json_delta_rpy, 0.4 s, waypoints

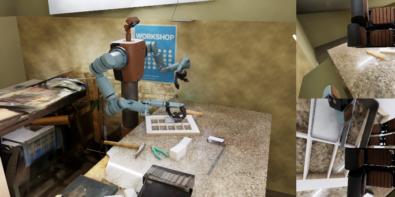R 418 -64 39, 7 -23 -97, -99 -17 -3, 50, tips -69 -70 109, -85 -134 118, -60 -142 115, -14 -82 62, 5 -92 53. L 355 425 181, 93 1 -37, 0 -100 -3, 147, tips -81 47 121, -118 210 87, -92 222 82, -12 82 61, 8 92 53. Base. Camera 891 -1796 843, -35 87 -34, 93 38 0

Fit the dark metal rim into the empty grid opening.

{"right": {"position": {"x": -1.8, "y": 2.6, "z": -2.1}, "rotation": {"roll": 1.3, "pitch": -0.9, "yaw": 0.1}, "grip": 0.30, "index": {"index_x": 0.1, "index_y": 0.1, "index_z": 0.0}, "middle": {"middle_x": 0.1, "middle_y": 0.3, "middle_z": 0.0}, "ring": {"ring_x": 0.0, "ring_y": 0.1, "ring_z": -0.3}, "little": {"little_x": 0.0, "little_y": 0.1, "little_z": -0.3}}, "left": {"position": {"x": -0.2, "y": 0.1, "z": -0.2}, "thumb": {"thumb_x": 0.1, "thumb_y": 0.0, "thumb_z": 0.0}}}
